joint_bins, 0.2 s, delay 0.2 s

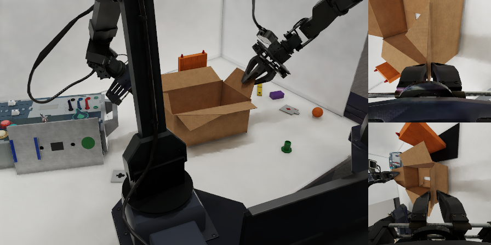R joints 13 1 44 67 38 -36, 323 -97 154, 24 65 -72, 3 -75 -66, 15. L joints 5 7 36 -62 49 40, 374 191 151, 28 -64 -72, -3 74 -67, 2. Camera -395 415 586, 76 -33 -56, -39 -92 0

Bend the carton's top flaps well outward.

128 128 127 125 128 131 0 128 128 128 128 128 128 0
